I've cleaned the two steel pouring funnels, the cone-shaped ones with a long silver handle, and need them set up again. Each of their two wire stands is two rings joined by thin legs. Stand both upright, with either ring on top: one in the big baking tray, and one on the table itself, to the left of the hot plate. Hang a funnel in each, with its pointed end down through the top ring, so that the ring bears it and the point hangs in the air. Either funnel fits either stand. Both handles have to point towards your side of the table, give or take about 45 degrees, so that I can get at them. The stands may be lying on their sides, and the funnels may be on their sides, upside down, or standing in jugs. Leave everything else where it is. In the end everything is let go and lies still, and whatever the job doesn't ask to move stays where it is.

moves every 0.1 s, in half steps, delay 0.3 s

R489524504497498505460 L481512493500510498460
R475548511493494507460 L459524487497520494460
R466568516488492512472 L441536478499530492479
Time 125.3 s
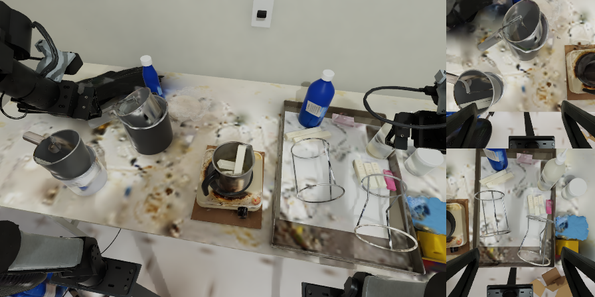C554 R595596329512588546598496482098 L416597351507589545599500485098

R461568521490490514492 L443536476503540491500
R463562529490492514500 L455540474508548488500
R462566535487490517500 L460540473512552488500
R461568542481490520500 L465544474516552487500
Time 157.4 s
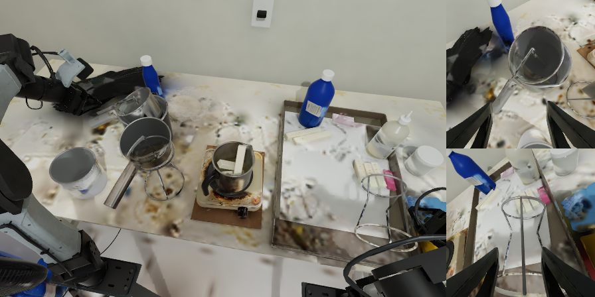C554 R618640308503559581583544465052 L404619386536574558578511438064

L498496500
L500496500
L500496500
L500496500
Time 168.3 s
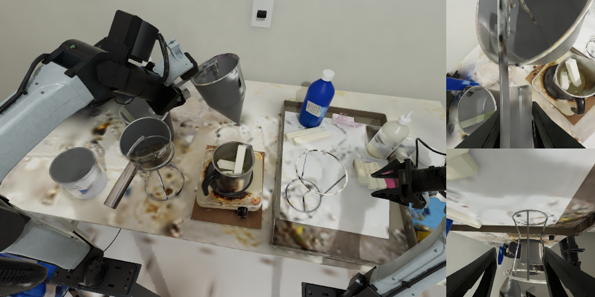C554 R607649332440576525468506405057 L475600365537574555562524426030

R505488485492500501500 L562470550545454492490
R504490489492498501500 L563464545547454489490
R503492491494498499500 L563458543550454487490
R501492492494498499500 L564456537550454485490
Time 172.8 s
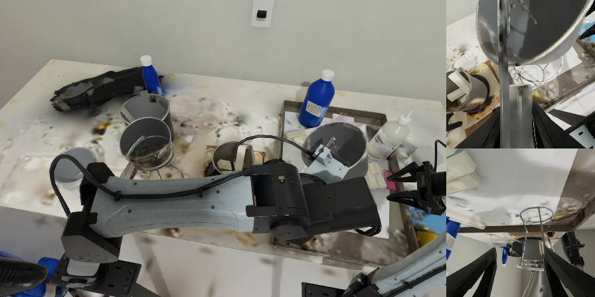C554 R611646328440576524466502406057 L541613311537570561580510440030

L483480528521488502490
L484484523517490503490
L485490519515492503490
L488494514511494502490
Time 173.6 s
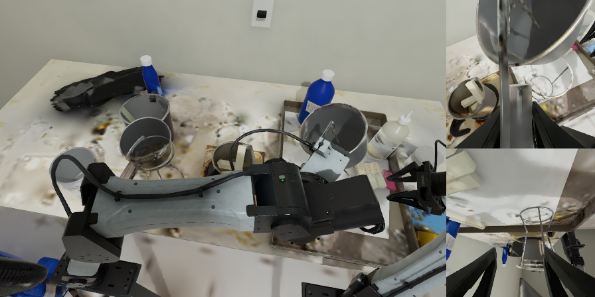C554 R611646328440576524466502406057 L540609316534561572584515448030

L496504499
L498502498
L498502498
L498502498
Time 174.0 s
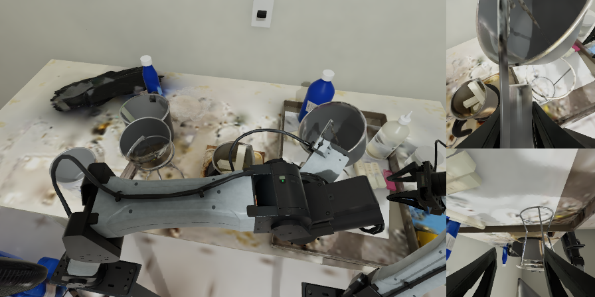C554 R611646328440576524466502406057 L540609316533560572584515448030

hold
hold
hold
hold
hold
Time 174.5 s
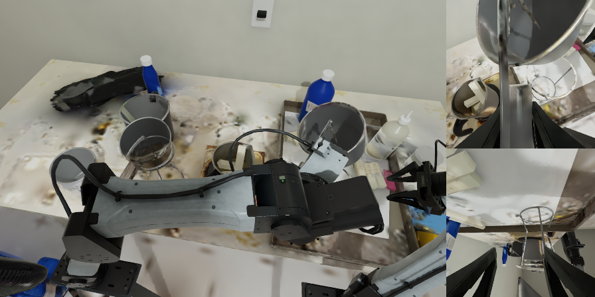C554 R611646328440576524466502406057 L539609316533561572584516448030

L488504478
L474506458498500502490
L476526447497500507490
L484528446497498507490
L500534465497494507490
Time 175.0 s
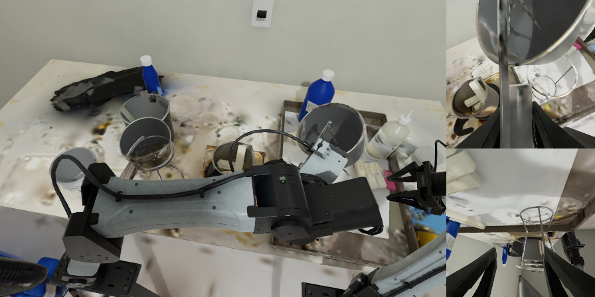C554 R611646328440576524466502406057 L538612315531562572583518448030

L512552486498492513490
L524566498499492516490
L529576501500492520490
L521562502499494518490
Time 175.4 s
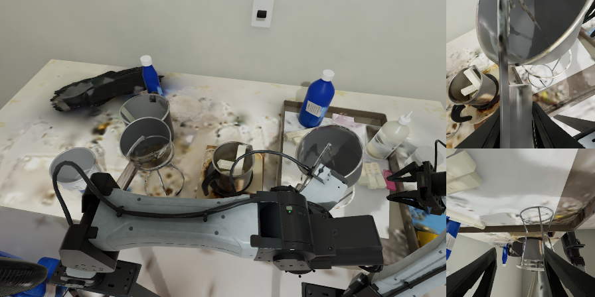C554 R611646328440576524466502406057 L538617306530565570582520446030

L513544502499494514490
L503526504498494511490
L499518504497494509490
L497518505497496509490
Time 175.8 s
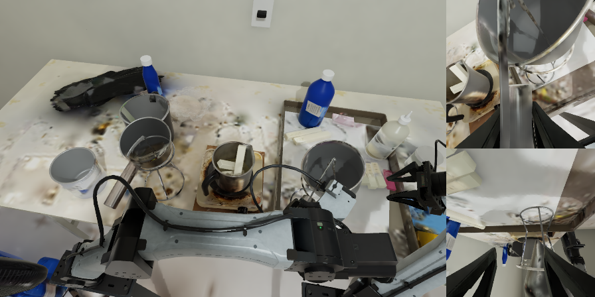C554 R611646328440576524466502406057 L544628306522567571581528448030

L494520503497496509490
L492520503497496509490
L492516503497496507490
L492514503497496507535
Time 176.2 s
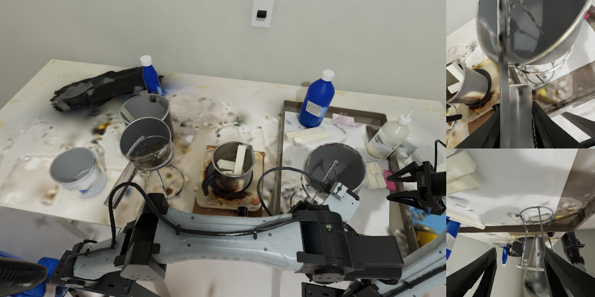C554 R611646328440576524466502406057 L545629306521568571581529449030

L492512503497498507535
L492514503497498507529
L487536498495500515500
L485540497493500518500
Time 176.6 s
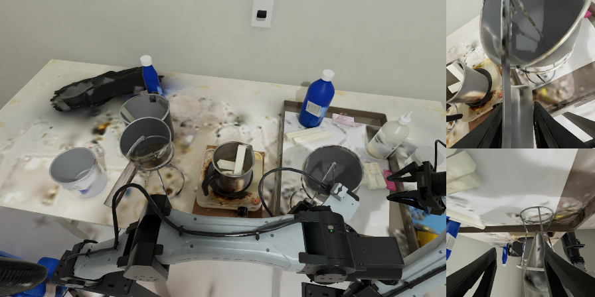C554 R611646328440576524466502406057 L546626306522566572583527450063

L487540496493502516500
L489522484494504511500
L489500472497506507500
L482472457498510500500
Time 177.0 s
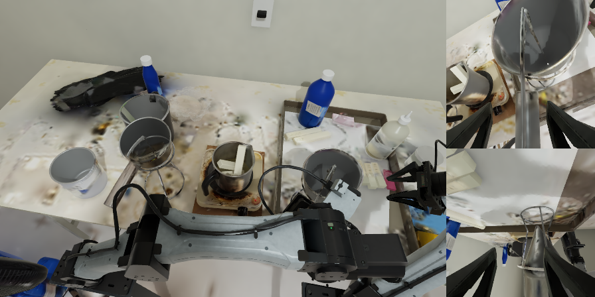C554 R611646328440576524466502406057 L545628307520566572582529451064

L474454448502512498500
L460436438501514494500
L449412440502512487500
L443410457501508486500
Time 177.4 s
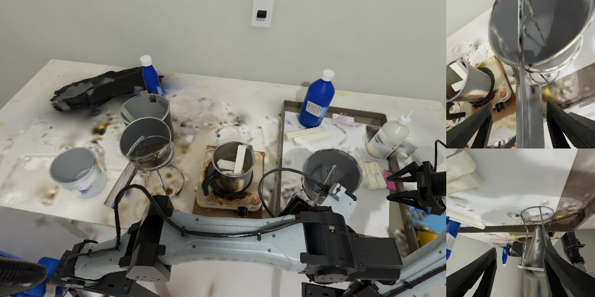C554 R611646328440576524466502406057 L543631305517568572580533450064

L447424475501504486500
L453446486502502489500
L461460489503502491500
L475466488503502491500
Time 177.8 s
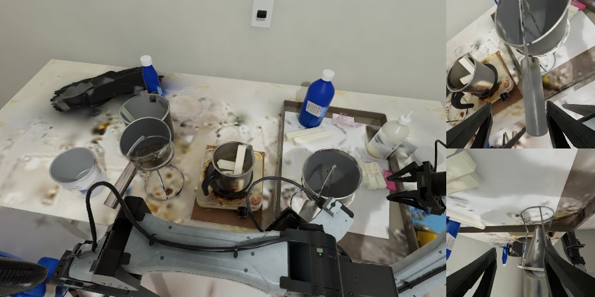C554 R611646328440576524466502406057 L535622297523567570578531445064

L479464487504504489500
L480462491504504489500
L476462492502502489500
L481460493502502487500
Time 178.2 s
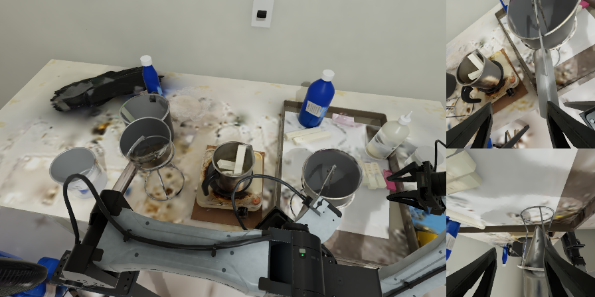C554 R611646328440576524466502406057 L530621296521567571577533445064

L480462491502502487500
L478464492502502489500
L486464490502502489500
L490466492502504489500
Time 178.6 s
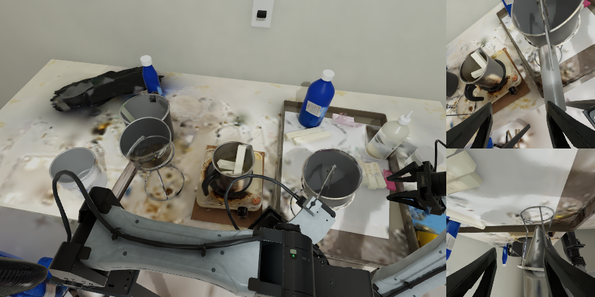C554 R611646328440576524466502406057 L527621296521567571577533445064

L493468493502504489500
L495468493502504489500
L497466492502504489500
L497468492502504489500
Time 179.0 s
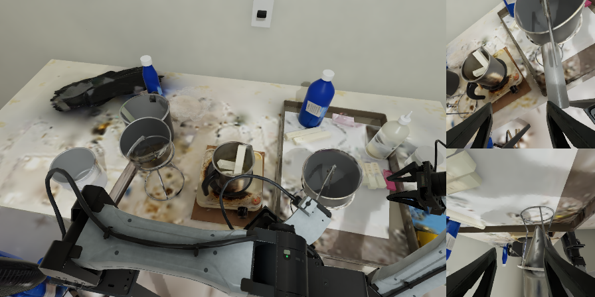C554 R611646328440576524466502406057 L526620296521567571577533445064

L497472494503502491500
L498482498
L500494500
hold
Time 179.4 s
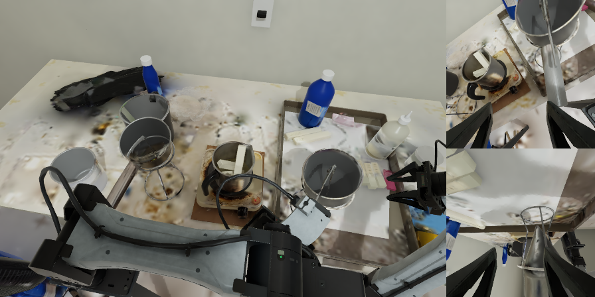C554 R611646328440576524466502406057 L525617295525566571578529445064

hold
hold
hold
hold
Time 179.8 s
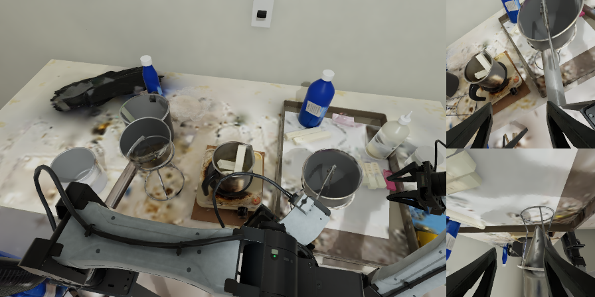C554 R611646328440576524466502406057 L525616295526565571578529445064

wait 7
L502504500
L502504500
L502504500
L502504500
L500506500
L500506500
hold
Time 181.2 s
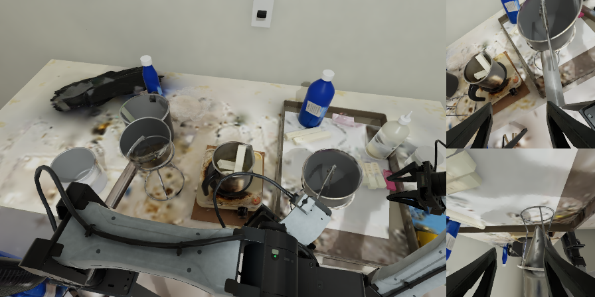C554 R611646328440576524466503406057 L525615295526565571578529445064

done
